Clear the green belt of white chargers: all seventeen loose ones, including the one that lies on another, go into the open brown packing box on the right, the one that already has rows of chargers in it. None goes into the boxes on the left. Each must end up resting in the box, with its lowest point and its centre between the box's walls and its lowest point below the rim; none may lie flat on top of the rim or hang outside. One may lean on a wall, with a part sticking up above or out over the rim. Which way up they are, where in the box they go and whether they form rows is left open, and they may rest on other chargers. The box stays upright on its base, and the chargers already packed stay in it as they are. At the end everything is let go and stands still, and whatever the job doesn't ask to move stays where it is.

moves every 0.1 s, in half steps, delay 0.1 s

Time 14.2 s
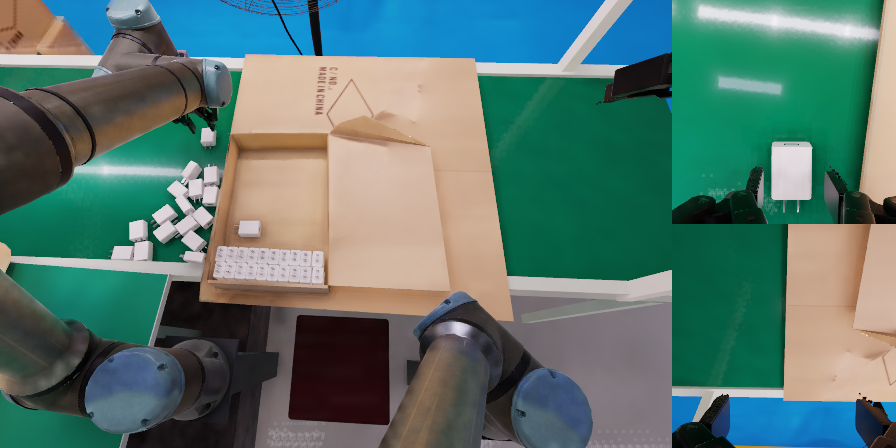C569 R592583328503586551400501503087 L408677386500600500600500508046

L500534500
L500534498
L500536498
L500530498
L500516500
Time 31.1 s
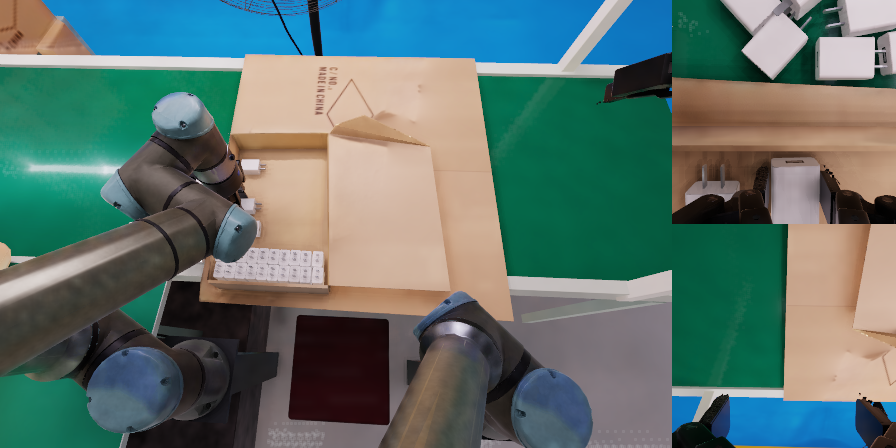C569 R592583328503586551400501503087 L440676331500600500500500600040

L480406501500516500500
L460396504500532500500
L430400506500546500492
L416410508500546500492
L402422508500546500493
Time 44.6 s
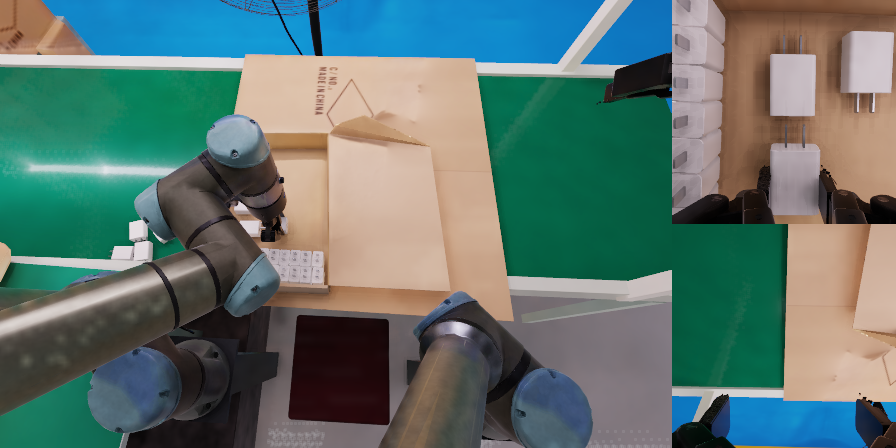C569 R592583328503586551400501503087 L464672317500600500499500600034

hold
L500514500
L500526500
L500526500
L500514500
hold
L500502500500500500514
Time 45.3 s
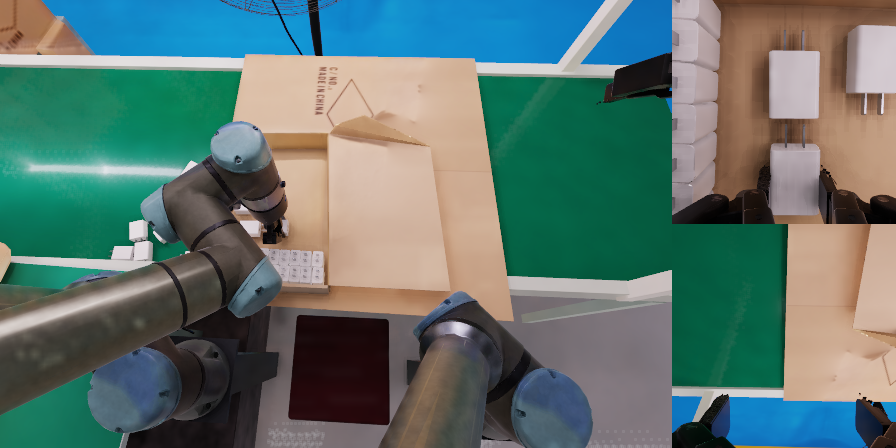C569 R592583328503586551400501503087 L464675317500600500499500600034

L500500500500500500508
L500470500500500500508
L500440500
L471416520500484500500
L439416541500468500500
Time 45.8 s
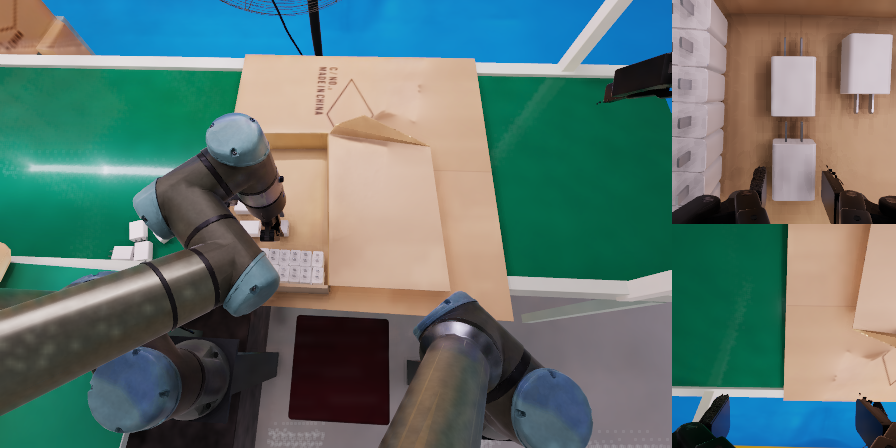C569 R592583328503586551400501503087 L464669317500600500499500600042

L412418559500454500492
L408422562502454500492
L404428562502454500493
L404430564500456500500
L439456541500472500500
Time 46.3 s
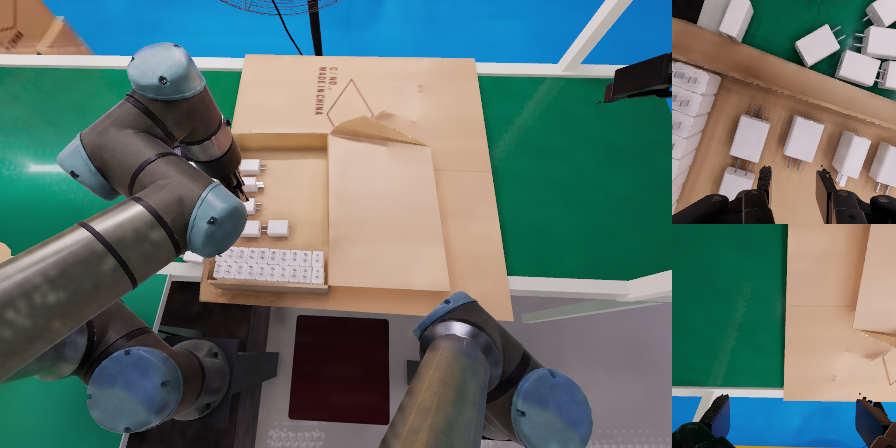C569 R592583328503586551400501503087 L445652330500600500466500594034

L474480518500488500500
hold
hold
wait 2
L488510514500490500500
L457534551500468500500
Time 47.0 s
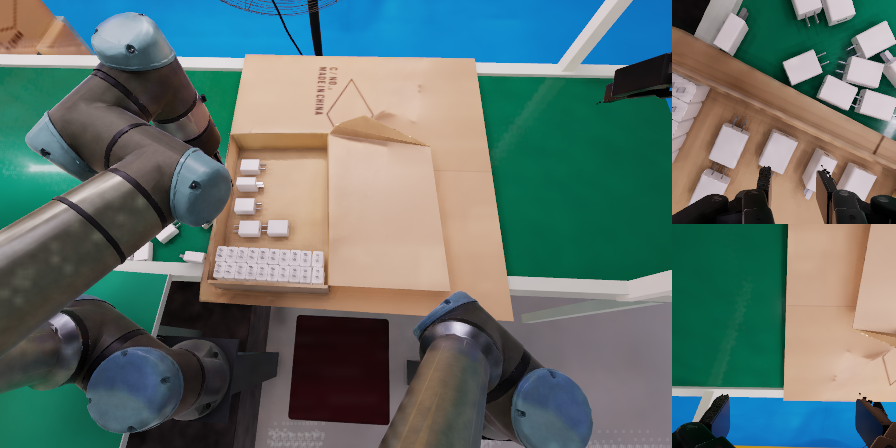C569 R592583328503586551400501503087 L439648334500600500458500591034

L406570594500438500500
L358602620500416500500
L328618612500408500500
L330614583500418500500
L376584548500444500500
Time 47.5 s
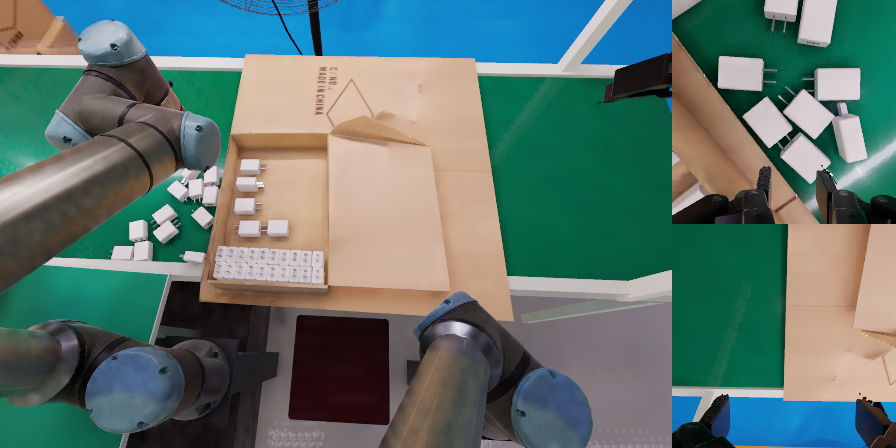C569 R592583328503586551400501503087 L413666354500600500418500557034

L438542519500474500500
L485510506500492500500
hold
hold
hold
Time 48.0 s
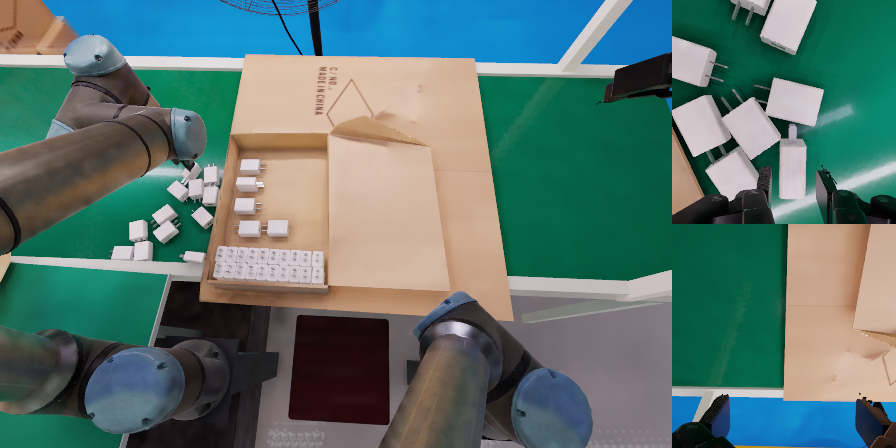C569 R592583328503586551400501503087 L402674358500600500409500541034

hold
L500512500
L500524500
L500534500
L500536498
L500526498
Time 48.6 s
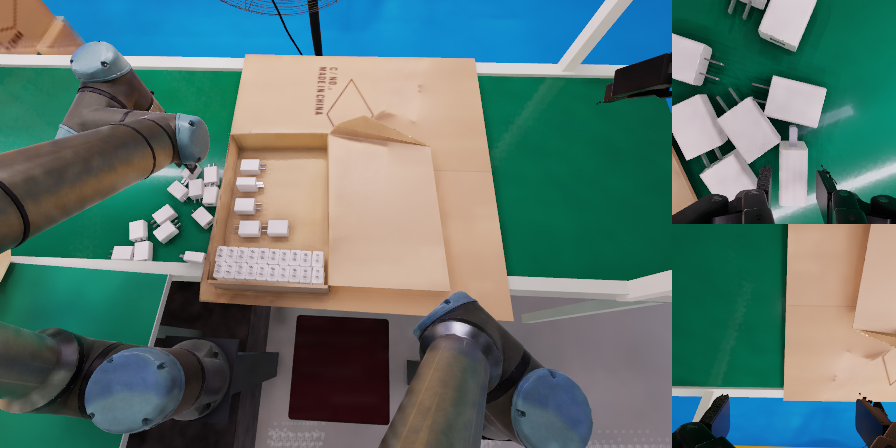C569 R592583328503586551400501503087 L402678358500600500409500541034

L500514498
hold
hold
hold
L500502500500502500466
L500500500500502500466
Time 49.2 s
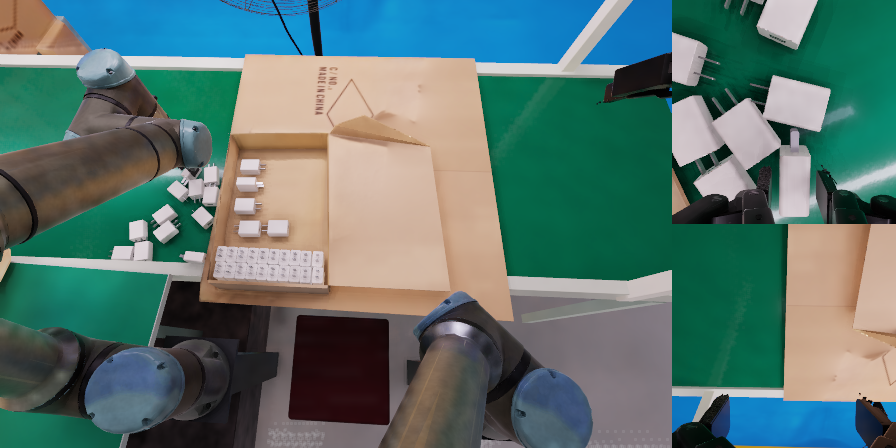C569 R592583328503586551400501503087 L402680358500600500409500541034

L500500500500502500467
L500500500500500500478
L500470500500500500478
L500440500500500500478
L512410502500516500490
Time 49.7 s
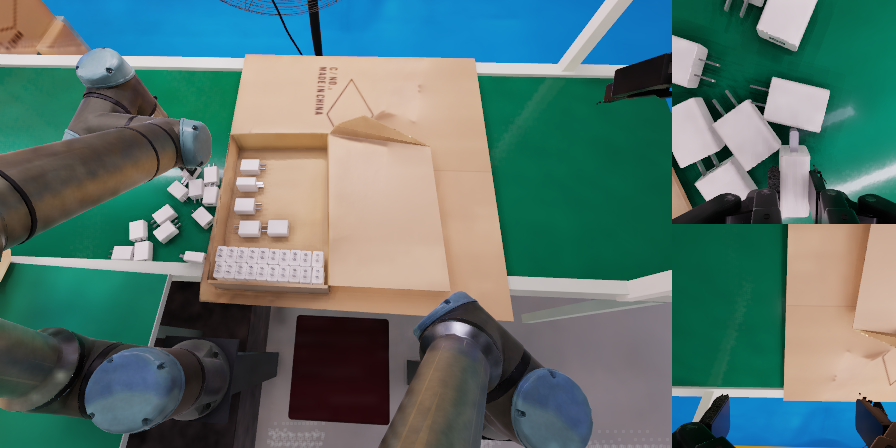C569 R592583328503586551400501503087 L402678358500600500409500541022

L523404503500532500490
L547408503500546500490
L559414504502546498490
L575426501500546500490
L579430501500546500490
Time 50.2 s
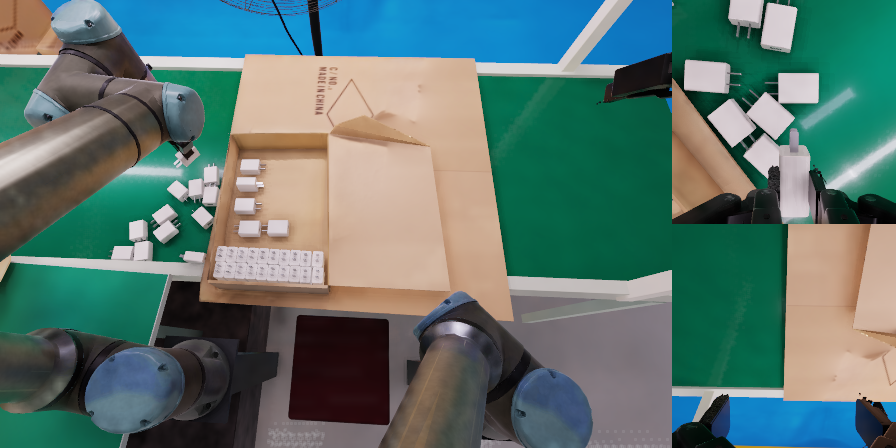C569 R592583328503586551400501503087 L410659358500600500423500564022

L585436502500546500490
L585438504502546498490
L557462502502528500490
L524482501500514500490
hold
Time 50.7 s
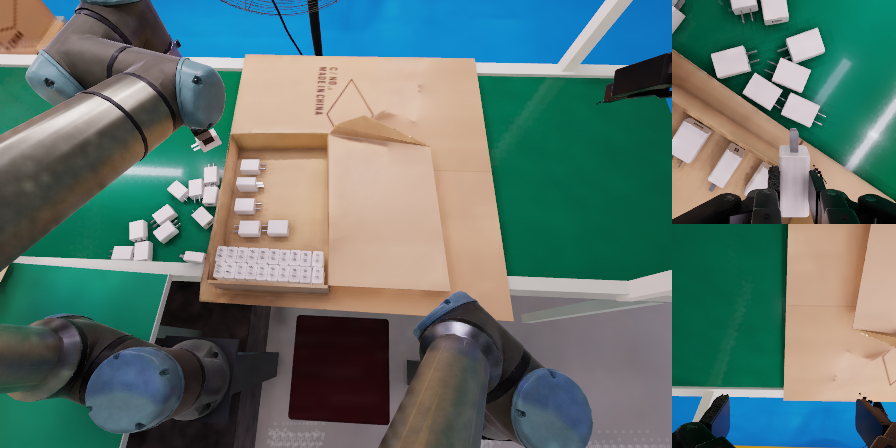C569 R592583328503586551400501503087 L426647358500600500446500584022

hold
hold
hold
L546528510500520500490
L648592519500564500490
L740650510500604500490
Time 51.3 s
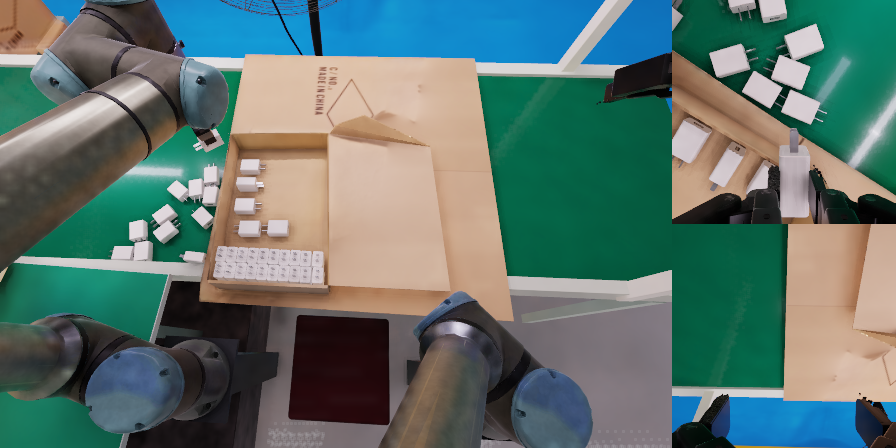C569 R592583328503586551400501503087 L431649359500600500452500588022

L680614498500580500490
L619578485500554500490
L543528492500520500490
L535524493500516500490
hold
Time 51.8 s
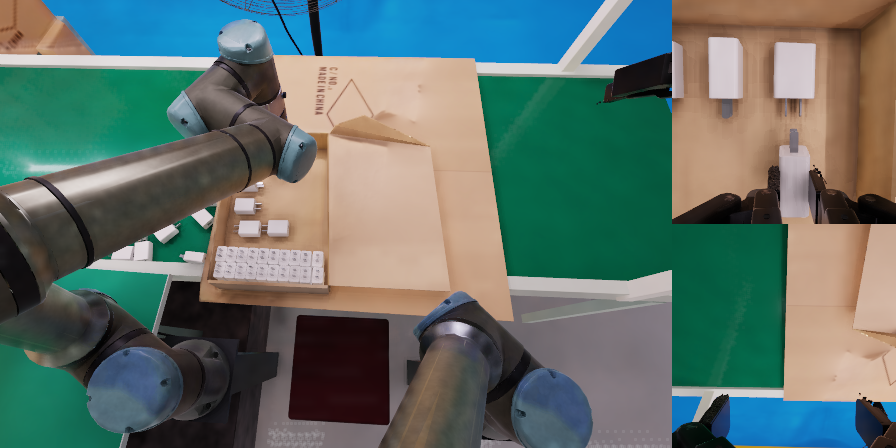C569 R592583328503586551400501503087 L463670359500600500499500600022

hold
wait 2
L500512500
L500522500
L500524500
L500514500
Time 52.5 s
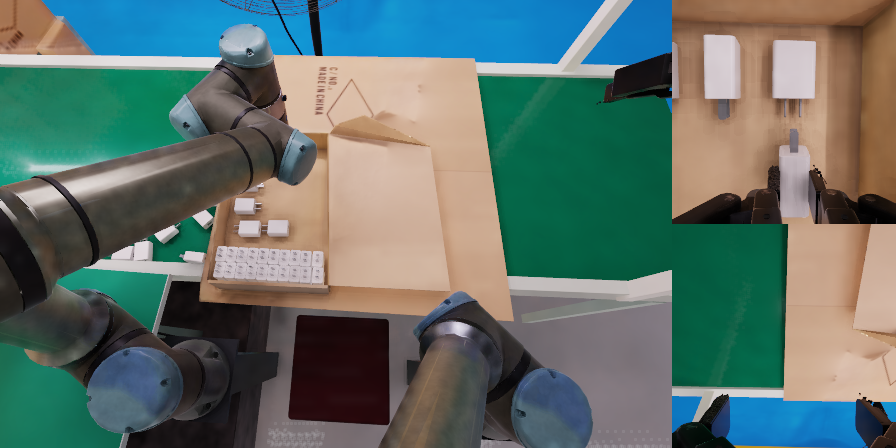C569 R592583328503586551400501503087 L463672359500600500500500600022

L500506500
L500502500500500500514
L500500500500500500509
L500470500500500500509
L500442500
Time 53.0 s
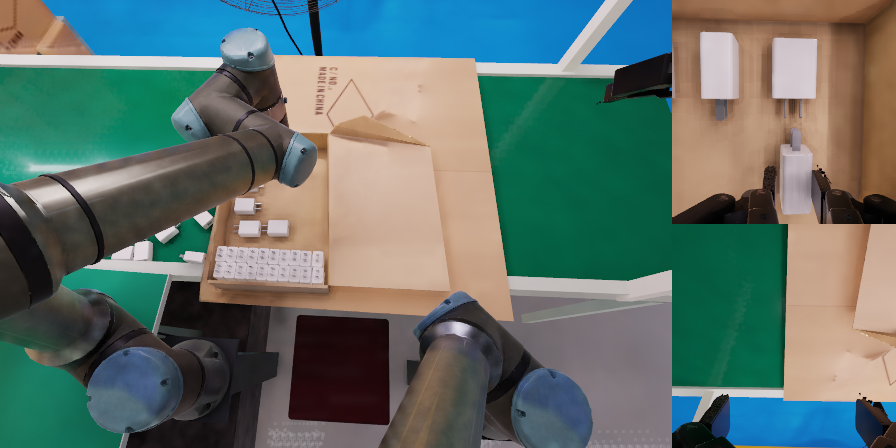C569 R592583328503586551400501503087 L463673359500600500500500600030

L465420493500516500500
L429426486500532500500
L400430482500544500515
L398434482500546500515
L398436480500546500515
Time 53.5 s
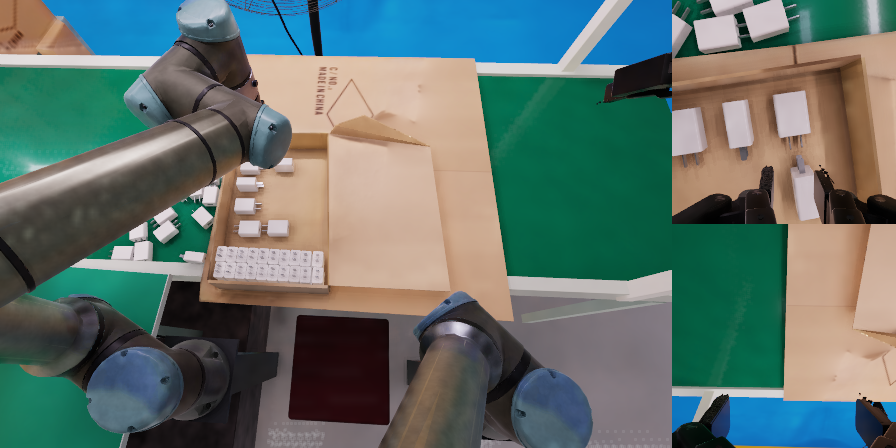C569 R592583328503586551400501503087 L450658357500600499519501598037

L398436480502546500500
L436458489502528500500
L471480496502512500500
hold
hold
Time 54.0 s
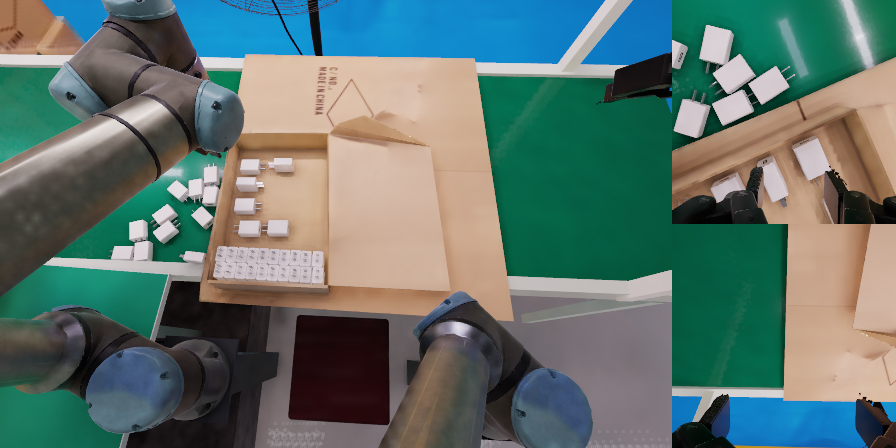C569 R592583328503586551400501503087 L435648354500600500541500591046

hold
L490508501
L460530504500506500500
L415562502500514500500
L378588495498520500500
L356602482498522500500
L352604471500522500500
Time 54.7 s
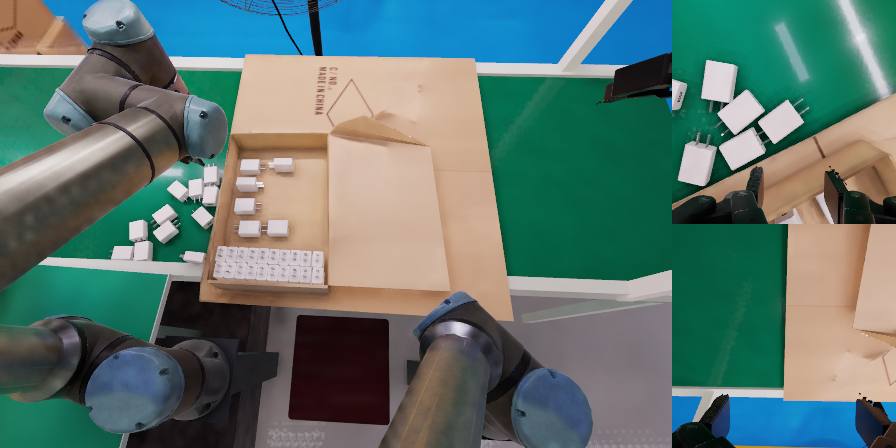C569 R592583328503586551400501503087 L420659354500600500549500587046

L363596459500522500500
L389576459500518500500
L429548468498512500500
L467522484
L491506495
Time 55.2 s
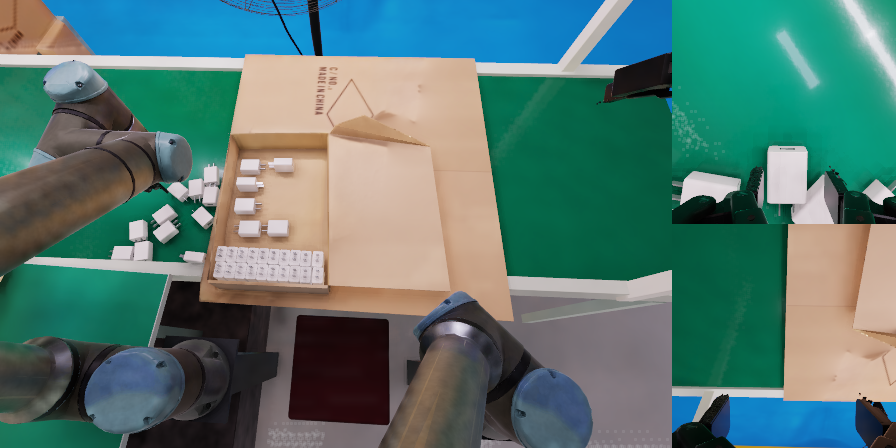C569 R592583328503586551400501503087 L395677346500600500560500580046

hold
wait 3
L493506505
L485512510
L487522510
L495528505
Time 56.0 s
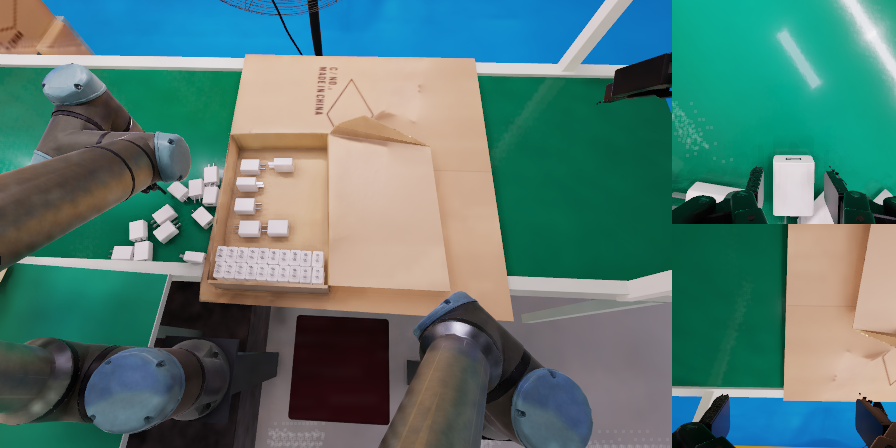C569 R592583328503586551400501503087 L393678347500600499561500580046

L500532500
L500534500
L500528500
L500516500
L502504498
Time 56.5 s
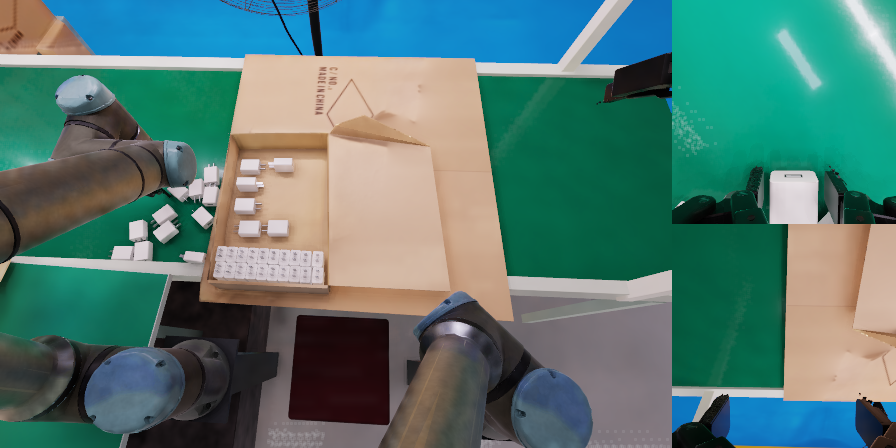C569 R592583328503586551400501503087 L392685348500600500561500580046

L502500498500500500460
L500500498500500500460
L500498500502500500460
L500498500502500500466
L500468500500500500466
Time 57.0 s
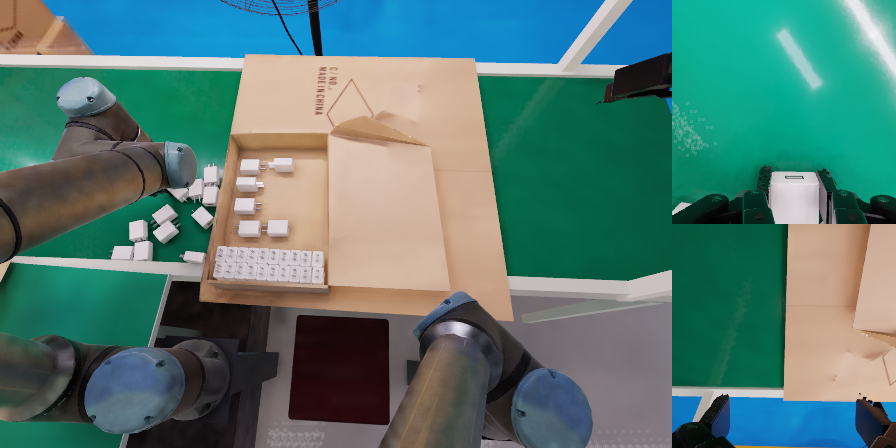C569 R592583328503586551400501503087 L392685347500600500561500580034

L500440500500500500466
L535414501500482500490
L566414499500466500490
L599418498500454500490
L603424497500456500490
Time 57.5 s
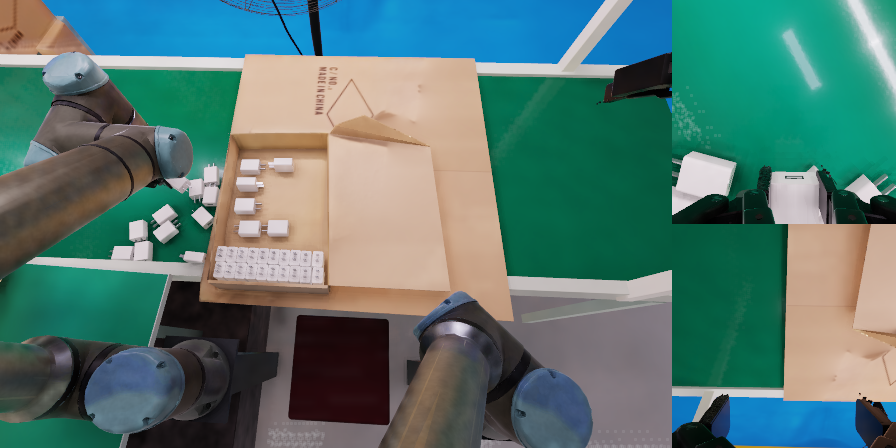C569 R592583328503586551400501503087 L400671347500600499550501587034

L609430496502456500490
L609430496500456500490
L609432496500454500490
L609432496500454500490
L570456498502472500490
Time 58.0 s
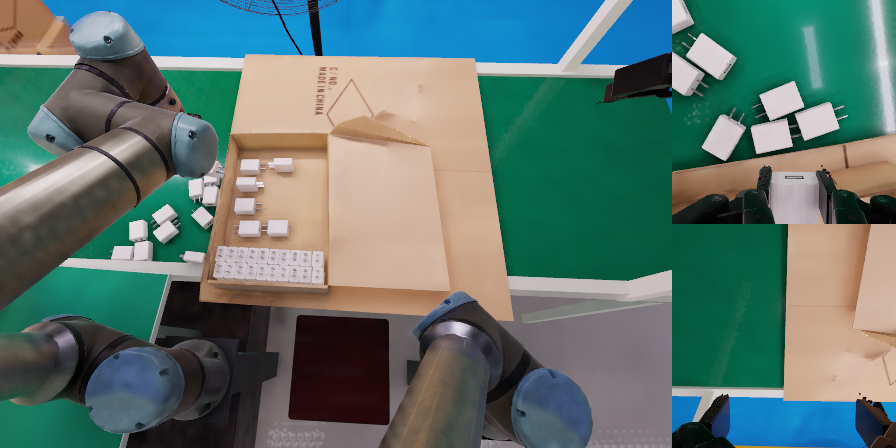C569 R592583328503586551400501503087 L424655346500600499516501599034

L530480500502488500490
hold
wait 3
L533526503500498500490
L602582506500492500490
L665634496498486500490
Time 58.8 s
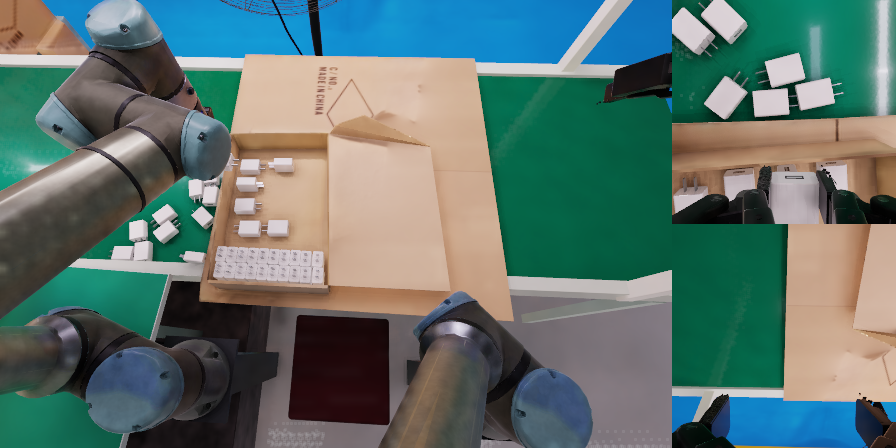C569 R592583328503586551400501503087 L433654346500600501506499600034

L652626486498486500490
L581568486498492500490
L521520495
hold
hold
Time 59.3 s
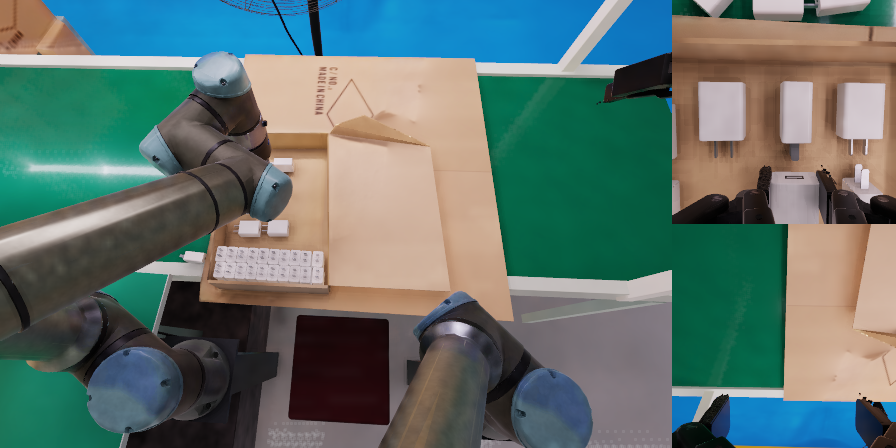C569 R592583328503586551400501503087 L455671345500600500499500600034

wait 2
L502512500
L502524500
L502534500
L500530498
L500518498
L500508500
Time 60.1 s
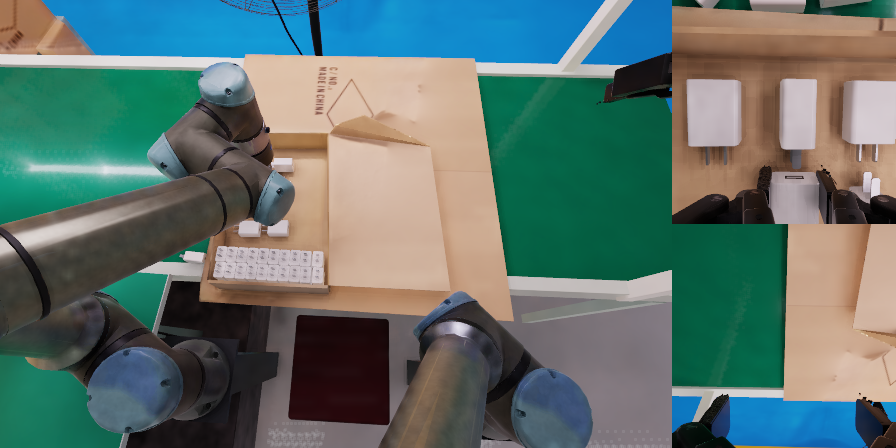C569 R592583328503586551400501503087 L455677345500600500499500600034

L502502500500500500514
L502500500500500500508
L502468500502500500508
L500440500
L472418502502492500500
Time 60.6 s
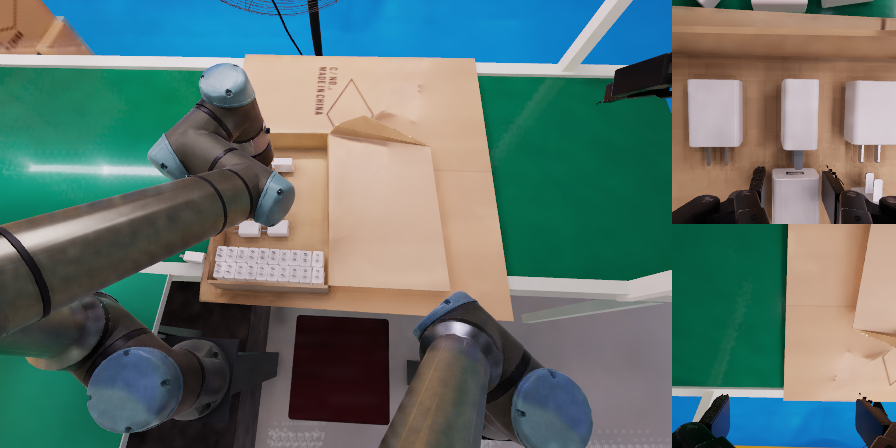C569 R592583328503586551400501503087 L455675345500600500499500600042

L442422502500486500500
L414428504500480500515
L409434503500480500515
L408440503500480500515
L406440503500480500500
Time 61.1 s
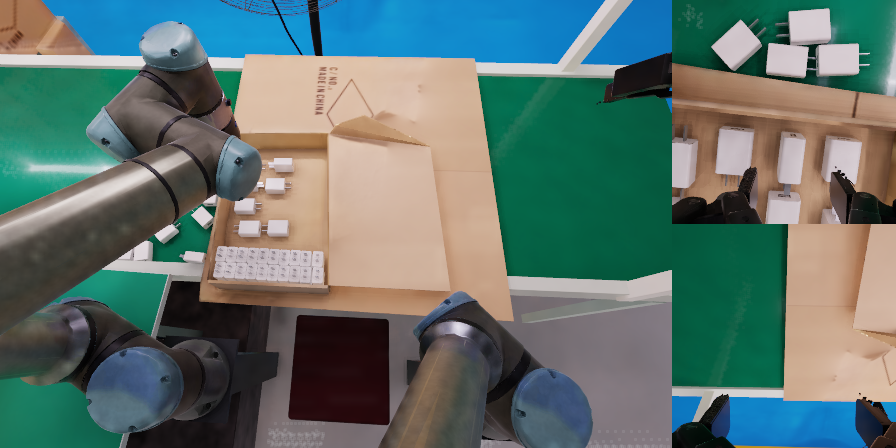C569 R592583328503586551400501503087 L440658345500600500487500599055

L440460503500486500500
L474482502500494500500
hold
hold
hold
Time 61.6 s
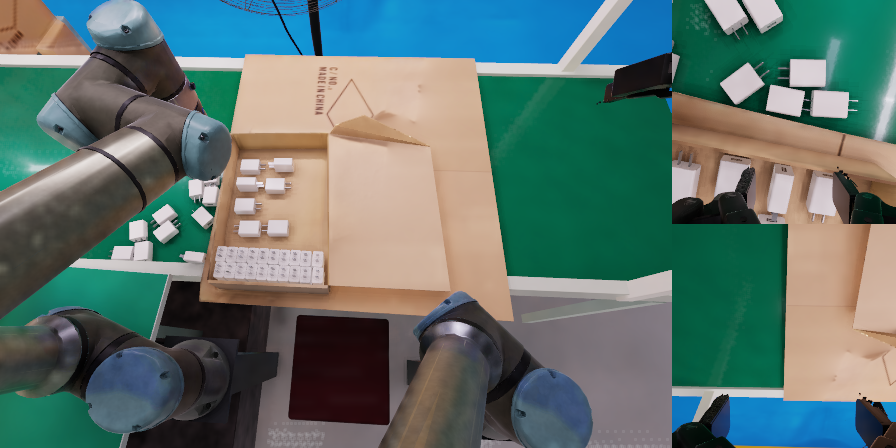C569 R592583328503586551400501503087 L431652346500600500480500598057

L486514504
L453554513
L407602515
L378630507
L378624493
L411588488
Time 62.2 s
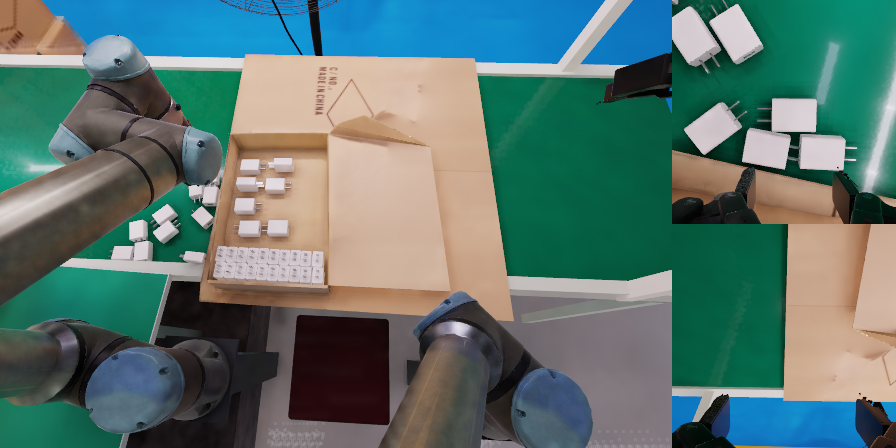C569 R592583328503586551400501503087 L415669348500600500480500598057

L454542490
L488512498
L498502498
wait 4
L498506498
L496512499
L496522499
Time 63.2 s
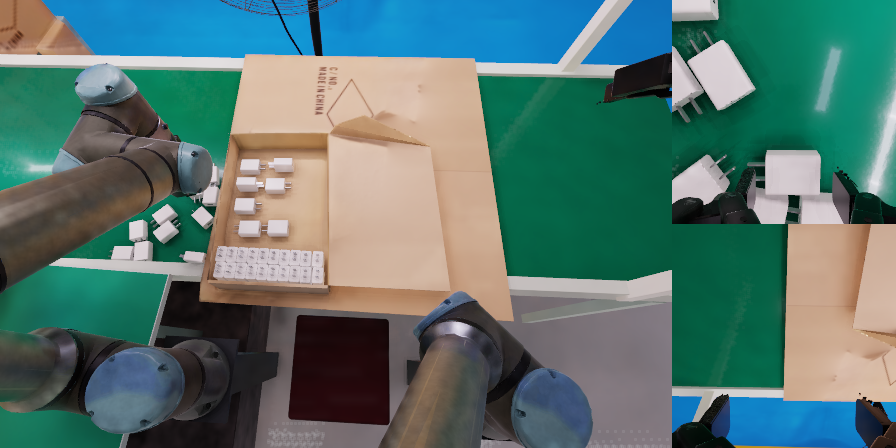C569 R592583328503586551400501503087 L406678346500600500480500598057

L498528500
L500534500
L500524500
L500512498
hold
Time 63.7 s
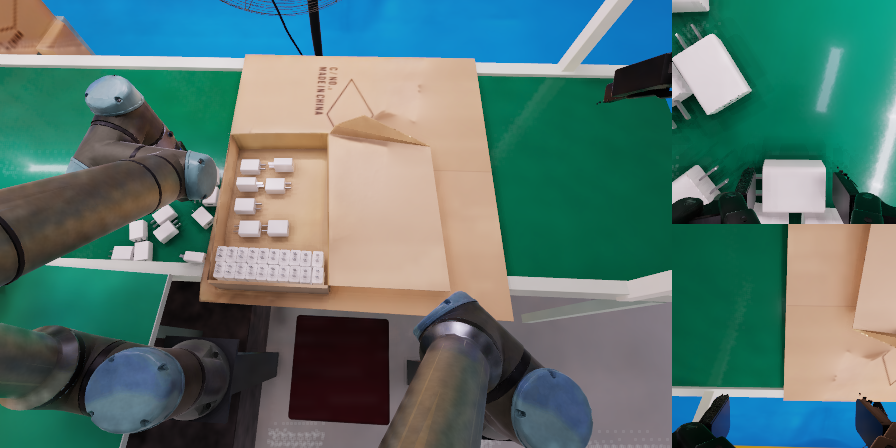C569 R592583328503586551400501503087 L406684346500600500480500598057

hold
hold
L500500500500500500460
L500500500500500500460
L500500500500500500460
L500500500500500500460
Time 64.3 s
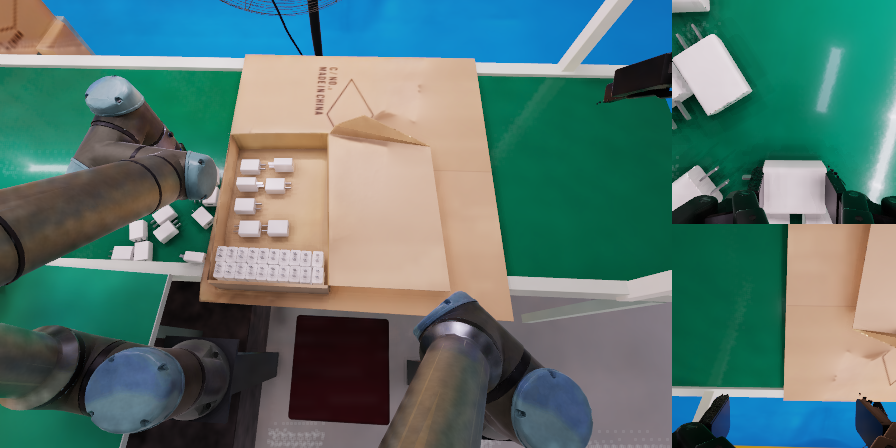C569 R592583328503586551400501503087 L406684346500600500480500598044

L500470500500500500460
L500440500500500500460
L520410509502506500490
L537406515502510500490
L564412523500516500490
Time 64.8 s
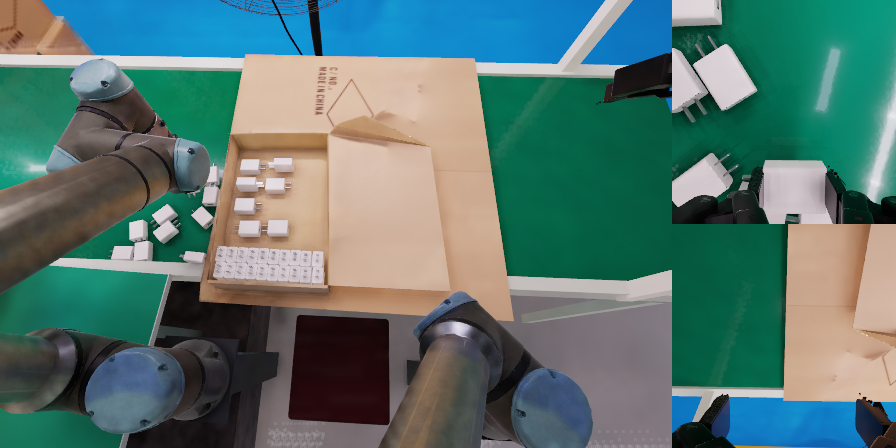C569 R592583328503586551400501503087 L407673347500600500482500598044

L573420528500516500490
L585430530500516500490
L585432532500514500490
L589434532500516500490
L590436534500516500490
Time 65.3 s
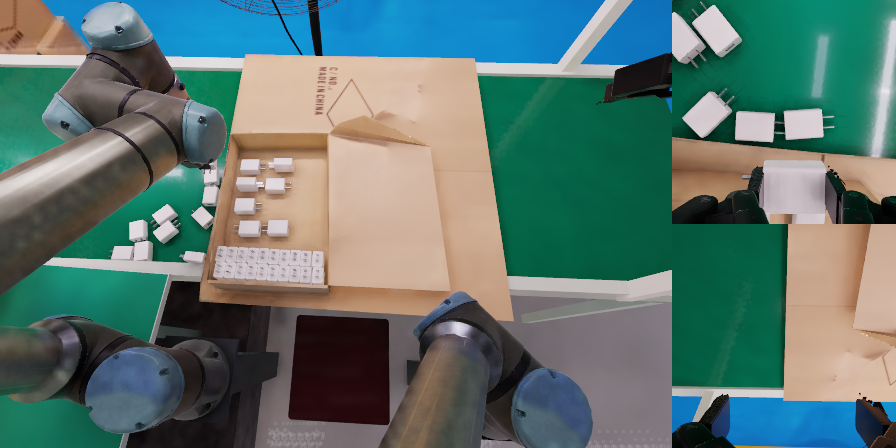C569 R592583328503586551400501503087 L425656353500600500494500600044

L559462520500510500490
L525484508
hold
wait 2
L515536508
L543604518
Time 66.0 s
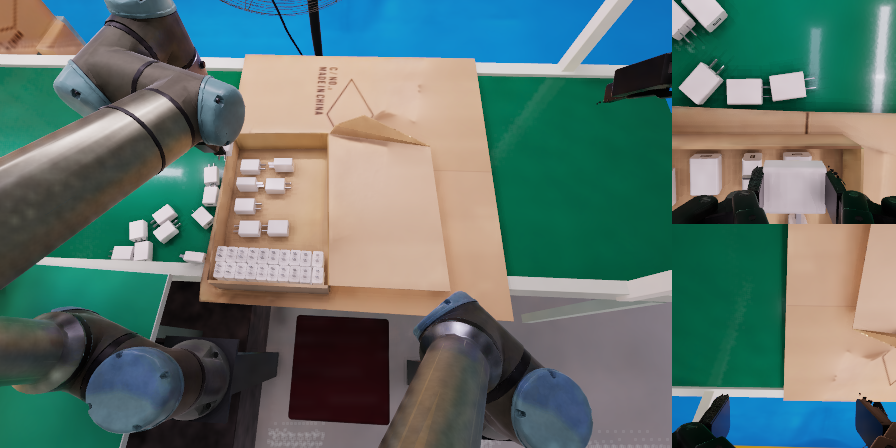C569 R592583328503586551400501503087 L434650357500600500500500600044

L555632518
L536588509
L510526501
hold
hold
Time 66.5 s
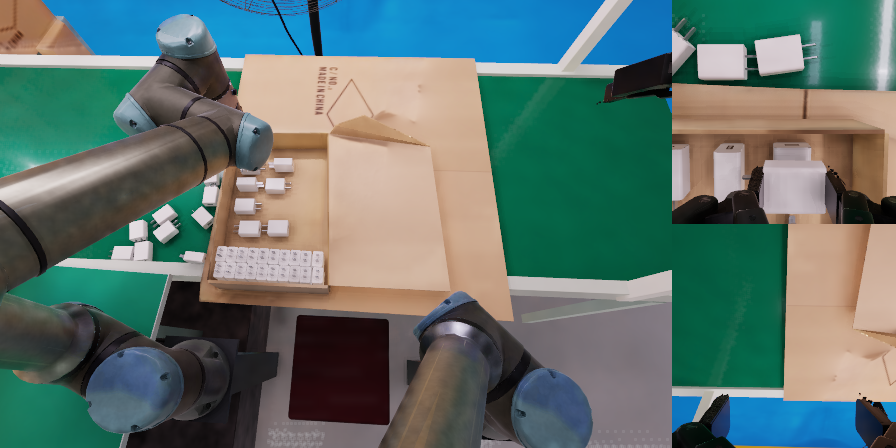C569 R592583328503586551400501503087 L441667359500600500499500600044

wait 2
L502512500
L502524500
L500526502
L500514500
L500504500
L500502500500500500514
L500500500500500498509
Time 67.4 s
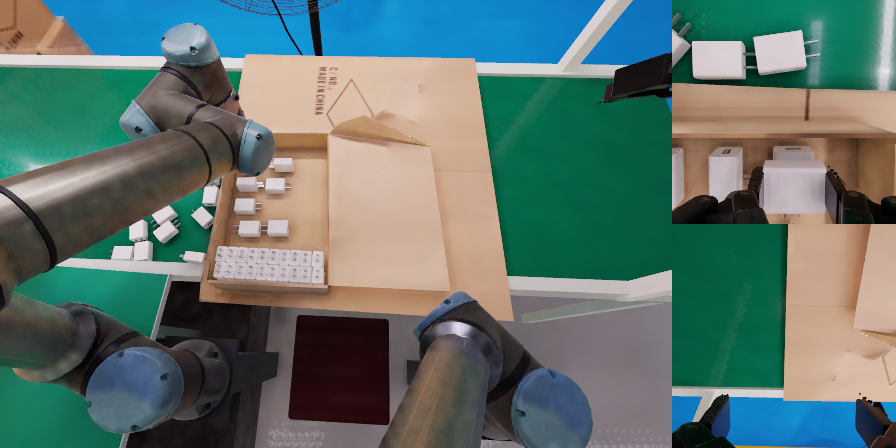C569 R592583328503586551400501503087 L441671359500600500499500600044

L500470500500500498509
L500442500500500500505
L485424482500518500500
L468432462500534500500
L452440444500546500491
